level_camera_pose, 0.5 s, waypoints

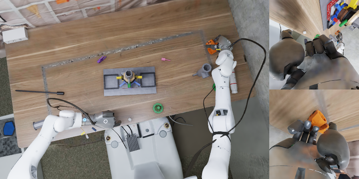R 477 1353 507, -28 95 14, -80 -15 -58, 61, tips -58 -124 241, -56 -200 240, -11 -127 172, 11 -127 167, 23 -134 139. L -122 1286 33, 15 94 29, 96 -22 20, 54, tips -79 133 220, -78 200 222, -32 148 127, -13 151 125, 2 166 111. Camera 1384, 0 99 16, 100 0 0
R619838377472595514420485442061t500500500i500500500m500500500r500500500l500500500 L469822258515594529596478520054t500500500i500500500m500500500r500500500l500500500

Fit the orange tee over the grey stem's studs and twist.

R619839377472595514420485442058 L469821258515594529596478520056i500499500
